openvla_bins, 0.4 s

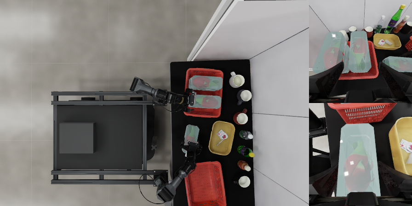R 263 272 1916, 13 -56 82, 98 22 -1, 98. L 253 -12 1740, 71 9 70, -13 99 0, 99. Camera 2011, -2 -1 -100

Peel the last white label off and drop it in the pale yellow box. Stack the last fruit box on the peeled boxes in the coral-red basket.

119 143 96 133 137 128 255 133 154 129 134 130 166 255
